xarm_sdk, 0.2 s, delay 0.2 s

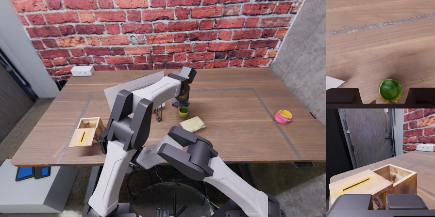R 310 347 43, 52 85 1, 85 -52 -14, 0. L 470 -38 76, 58 -13 -80, -19 -98 2, 22. Camera -73 53 630, 70 -1 -72, -2 -100 -1
right.set_servo_cartesian([310.1, 347.0, 42.8, -84.1, -82.2, -37.5])
right.set_gripper_position(0)
left.set_servo_cartesian([470.1, -37.6, 75.5, 178.8, -36.6, -10.4])
left.set_gripper_position(257)

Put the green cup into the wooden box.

right.set_servo_cartesian([310.1, 347.0, 42.8, -84.5, -82.2, -37.0])
left.set_servo_cartesian([487.1, -38.5, 59.9, 179.9, -34.7, -12.1])
